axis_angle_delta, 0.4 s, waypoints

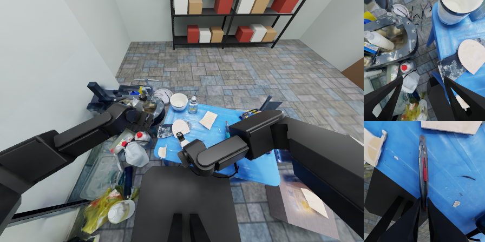R 317 -10 48, 6 3 -100, 53 -85 1, 14. L 502 223 99, 39 -17 -91, -39 -92 0, 86. Base. Camera 218 25 568, 50 0 -87, 1 -100 0

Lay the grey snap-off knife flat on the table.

right position: 0.2 0.7 -1.6; rotation: 0.56 -0.69 0.46 1.3; gripper: 0.8
left position: 0.0 0.0 0.0; rotation: -0.48 -0.88 0.07 0.1; gripper: 8.8
base: 0.0 0.0 0.0
